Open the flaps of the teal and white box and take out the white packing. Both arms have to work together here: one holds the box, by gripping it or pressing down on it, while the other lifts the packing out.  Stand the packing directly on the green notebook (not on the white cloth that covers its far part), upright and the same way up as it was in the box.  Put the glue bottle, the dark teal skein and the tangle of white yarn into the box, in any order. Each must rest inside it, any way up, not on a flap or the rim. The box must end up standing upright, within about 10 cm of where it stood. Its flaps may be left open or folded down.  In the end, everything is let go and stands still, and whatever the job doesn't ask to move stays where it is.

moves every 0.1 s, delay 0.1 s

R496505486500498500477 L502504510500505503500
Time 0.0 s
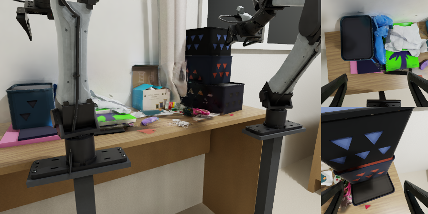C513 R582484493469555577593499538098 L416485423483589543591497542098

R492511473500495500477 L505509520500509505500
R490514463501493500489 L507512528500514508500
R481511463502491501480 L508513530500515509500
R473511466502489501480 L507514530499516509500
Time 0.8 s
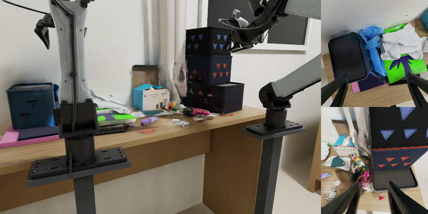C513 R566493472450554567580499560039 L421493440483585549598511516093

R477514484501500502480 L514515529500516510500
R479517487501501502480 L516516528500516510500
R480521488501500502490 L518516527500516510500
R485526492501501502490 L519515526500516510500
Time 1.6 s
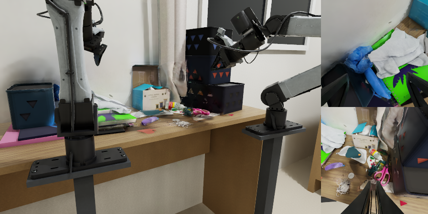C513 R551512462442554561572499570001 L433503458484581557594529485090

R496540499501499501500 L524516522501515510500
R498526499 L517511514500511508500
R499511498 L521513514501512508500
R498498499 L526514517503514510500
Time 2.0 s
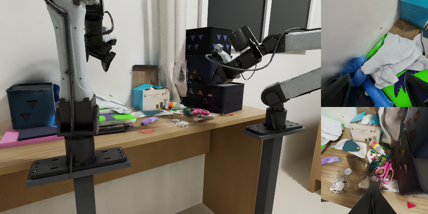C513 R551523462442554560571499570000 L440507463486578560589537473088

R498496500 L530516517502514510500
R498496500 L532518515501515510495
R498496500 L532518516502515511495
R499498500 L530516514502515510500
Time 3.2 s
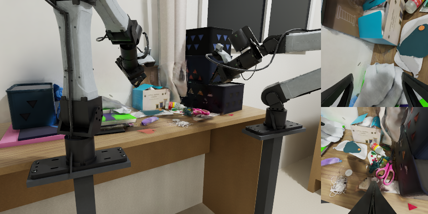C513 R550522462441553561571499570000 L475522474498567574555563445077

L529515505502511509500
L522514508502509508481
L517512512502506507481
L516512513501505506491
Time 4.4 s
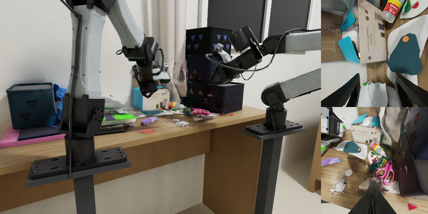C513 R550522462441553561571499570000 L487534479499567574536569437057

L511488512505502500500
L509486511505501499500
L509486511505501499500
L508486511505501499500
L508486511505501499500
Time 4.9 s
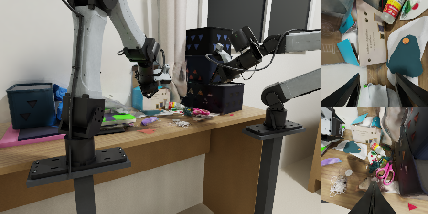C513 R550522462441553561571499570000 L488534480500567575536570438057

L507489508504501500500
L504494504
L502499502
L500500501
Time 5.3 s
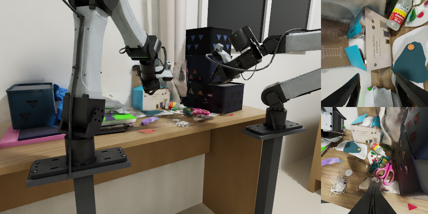C513 R550522462441553561571499570000 L489531482500564577535572440057

hold
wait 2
L507504512501501501500
L514509524501502502500
L512510520
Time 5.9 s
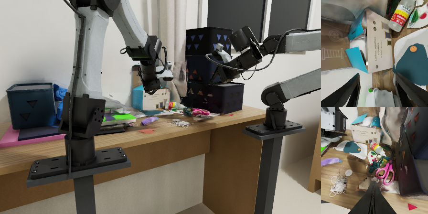C513 R550522462441553561571499570000 L492531487501563578534573441057

L513515520500502504500
L515514523501502504500
L513511520501501503500
L511515515500501503500
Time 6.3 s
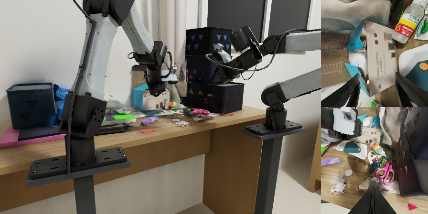C513 R550522462441553561571499570000 L497536494500562578530574441057

L509512515500501503500
L507509513
L505510510
L504510509
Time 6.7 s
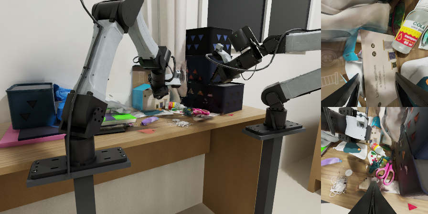C513 R550522462441553561571499570000 L499539499500562579528575441057

L503508506
L503509505
L503507506
L504508507
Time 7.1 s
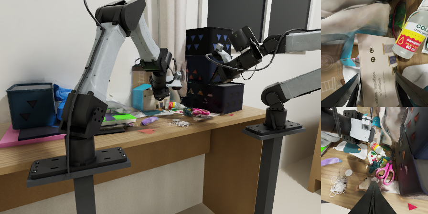C513 R550522462441553561571499570000 L500541501499562579528576441057

L503509506
L503509505
L503509505
L503508504
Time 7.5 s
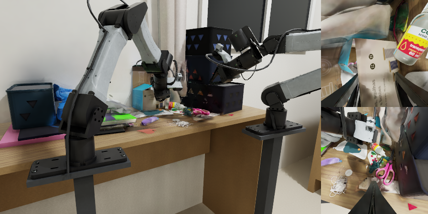C513 R550522462441553561571499570000 L501543504499562579528576441057

L502507502
L500506500
L499505499
L499505499
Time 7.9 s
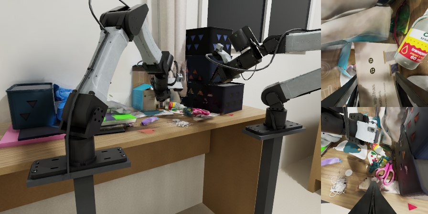C513 R550522462441553561571499570000 L502544504499562579528576441057

L499505499
L499505499
L500505499
L500504499
L500504499
L500504499
L500503499
L499503499
L500503499
L500503499
L500503499
L500503499
L500503499
L500503499
L500502499
L500502499
L500502499
L499502499
L502502501
L505501502
L506497504501501499500
L506493504502501499500
L506488505503501499500
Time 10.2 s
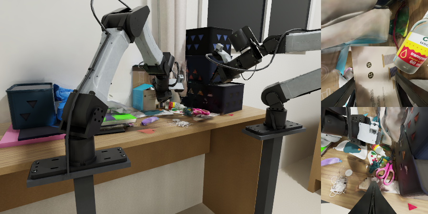C513 R550522462441553561571499570000 L503544505500562579528576441057

L507484507504501498500
L509479509505501498500
L510475510506501497500
L511472511506501497500
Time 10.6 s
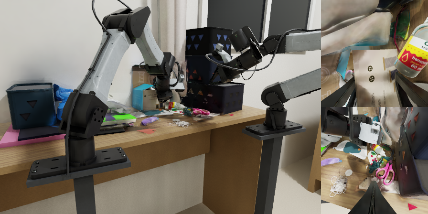C513 R550522462441553561571499570000 L505544506500561580528576442057

L512470512507501497500
L512469513507501496500
L512470512507501496500
L509474510506501497500
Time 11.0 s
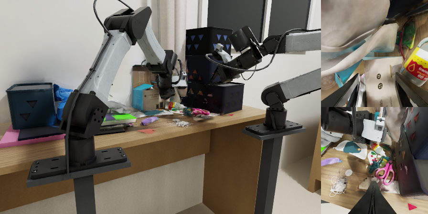C513 R550522462441553561571499570000 L508540509502558582528578444057

L506477507505501497500
L505481496503501498500
L506483486501502499500
L504484479502502500494
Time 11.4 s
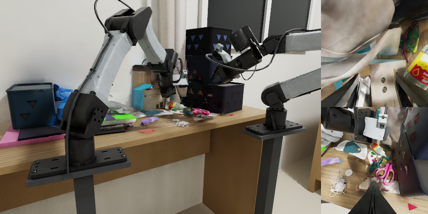C513 R550522462441553561571499570000 L509540509503557582528578444057

L502483475504502501494
L496471481513499502480
L490472485518496505483
L484475484518494507475
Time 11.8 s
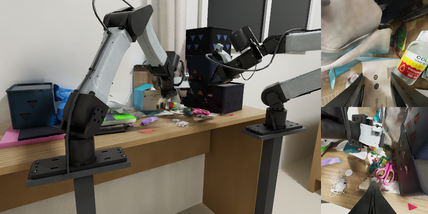C513 R550522462441553561571499570000 L510540504503550587527583451035

L480478484515493507482
L479481485511493507491
L479484490507493505482
L481484493505494504482
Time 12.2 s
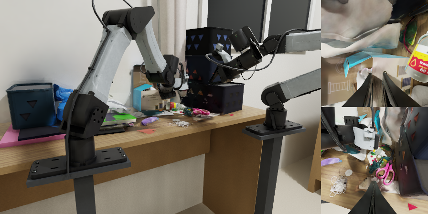C513 R550522462441553561571499570000 L507536501497536593525591466007

L481489493503495503494
L482492495503495502500
L483484499505495501500
L484483500505495501500
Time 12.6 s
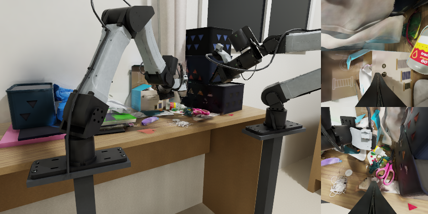C513 R550522462441553561571499570000 L504536500493535594524591468000

L485486499503496501500
L487487499503497500500
L488487499503497500500
L488487499503497500500
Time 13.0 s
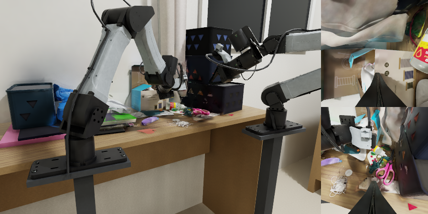C513 R550522462441553561571499570000 L504536500492534594524592469000

L488487499502497500500
L488487499502498500500
L490486499503498500500
L493484500503499499500
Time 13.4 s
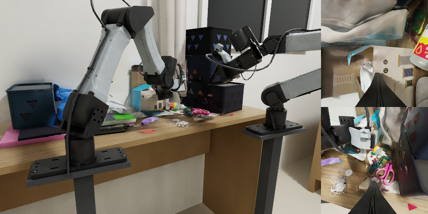C513 R550522462441553561571499570000 L501537500490534593523592468000

L497484501503499499500
L499488501
L500495500
hold
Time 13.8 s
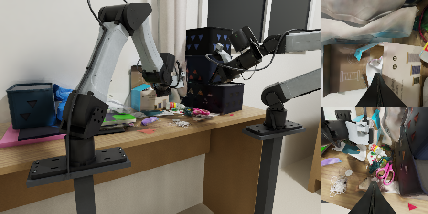C513 R550522462441553561571499570000 L500533500490532594525593471000

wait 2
L496500494500502500500
L490500488500504500500
L491500490500504500500
L497499496499504500500
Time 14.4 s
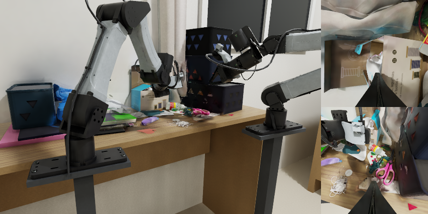C513 R550522462441553561571499570000 L496532497489531594524593472000

L504501499499504500500
L505502499499504500500
L505503499499503500500
L505503499499503499500
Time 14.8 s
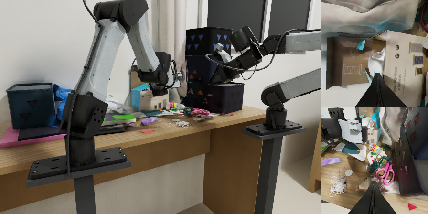C513 R550522462441553561571499570000 L496532497490531595523593472000

L499503500499501499500
L492502502
L487501504500498500500
L483500505500496500500
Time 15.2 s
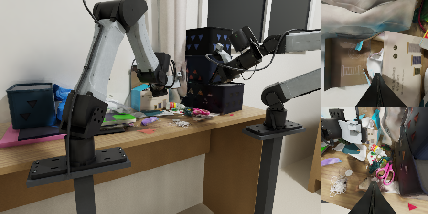C513 R550522462441553561571499570000 L495532498491532594524593471000

L484500504500496500500
L484500504500496500500
L489500503
L493500502
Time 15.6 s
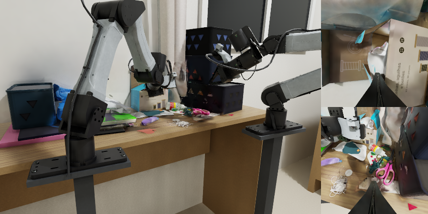C513 R550522462441553561571499570000 L490532499488532594525593472000

L495496500502499492500
L494493500504500484500
R488495508502499501500 L494492500505500480500
R476491516505498502500 L496490500505500478500
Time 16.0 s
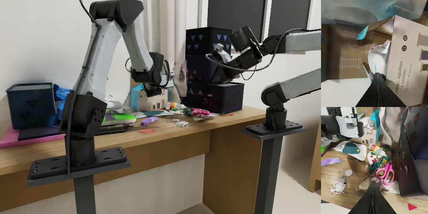C513 R549520463439550562571500570000 L489532499491531595533591474000

R469492521506497501500 L497491500505500479500
R479496515505497498500 L498493500504499484500
R479494517506497499500 L498494501503499484500
R473488522508497502500 L498495500503499483500
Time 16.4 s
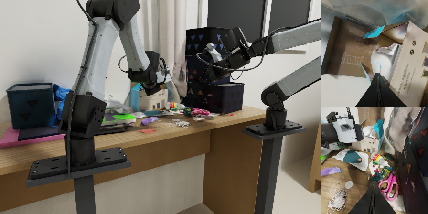C513 R540519468437545563570497571000 L488530498496529596547585476000

R468488526509497501500 L497494500503499481500
R478492518506497499500 L497495500502499485500
R477490520508496500500 L497495501502499484500
R473486526511496503500 L497495501502499483500
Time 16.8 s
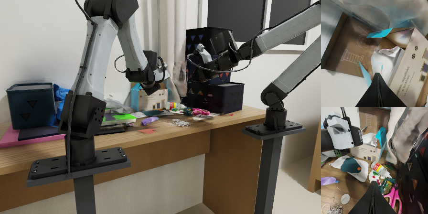C513 R531519475435540565569493572000 L488529498499528596558578478000

R468491531511496502500 L496496500503499481500
R477496521508497499500 L497496500502498485500
R478498522509497499500 L497497500501498484500
R475497528512497501500 L497496500501499483500
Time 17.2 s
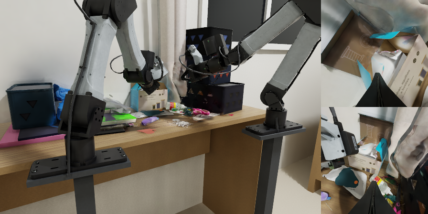C513 R523518482433531567567489573000 L487528498503526597569569480000

R471502534514497501500 L496496500502499481500
R480505524509497498500 L497497500502499485500
R482509524511497498500 L497497500501499484500
R481507529515497501500 L496497500501499482500
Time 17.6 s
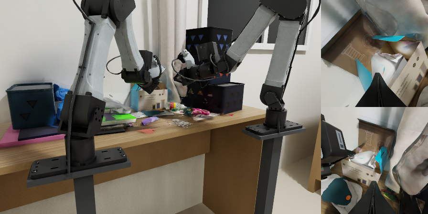C513 R516520491431521569567482572000 L487528498506524597578559481000

R480515532516498499500 L496496500501499481500
R487517522510498496500 L497496500501499486500
R487512517506498496500 L498497500501499491500
R486506516503498497500 L498498501501499494500
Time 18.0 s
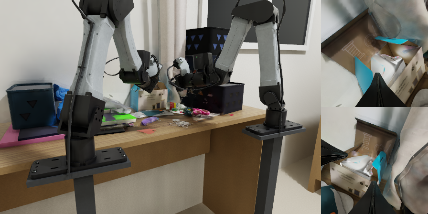C513 R511526498430513570566474571000 L486527497509523597586548481000

R486507517502499498500 L498498501500499496500
R489508516 L498498501500499497500
R491508514 L498498501
R492505513 L498499501
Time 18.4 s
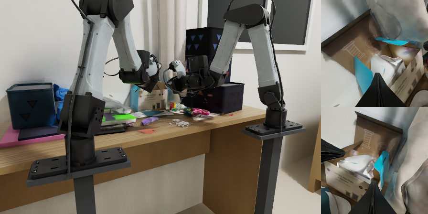C513 R507529501430515570565473571000 L486527497509522597587546481000

R492502512501500499500
R493503512
R493503512
R494507512
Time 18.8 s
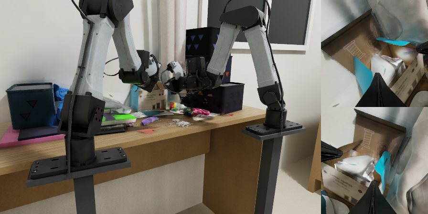C513 R505530503430514570565473571000 L486527497509522597587545482000

R496505510
R498502509
R498499508
R498498508
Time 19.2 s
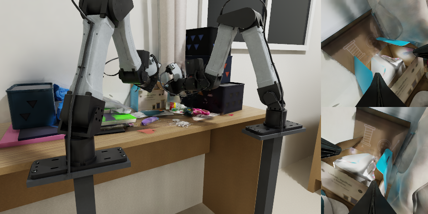C513 R504531503430515570565473571000 L486527497509522597587545482000

R498498508
R499499507
R499500505
R499501502
hold
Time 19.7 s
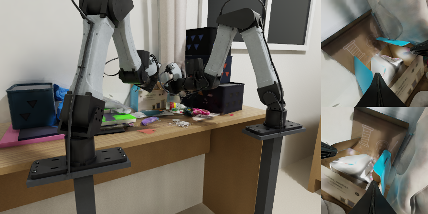C513 R504531505430515570565472571000 L486527497509522597587545482000

hold
hold
hold
R499498503495501506500
R497496504489502512500
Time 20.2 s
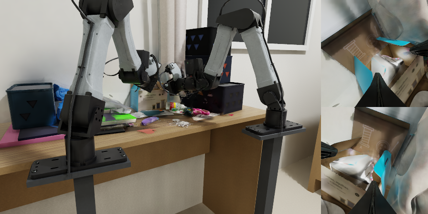C513 R504531505430514570565472571000 L485527497509522597587545482000

R496494505485503517500 L498498500500499498500
R496494505482503520500 L495498499500499496500
R499498505485503515500 L492497498500498494500
R502499505490503510500 L490497498500498493500
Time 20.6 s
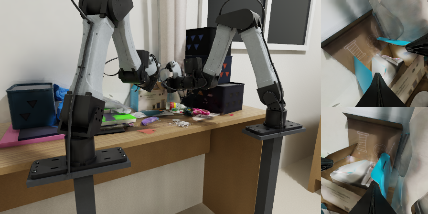C513 R503529507430512570570492571000 L485526498508522597589543483000

R504500506494503505500 L489499496499497493500
R505500506496503503500 L489502495498497493500
R505500506497503502500 L488504494498498492500
R506501507498503502500 L488506494498498492500
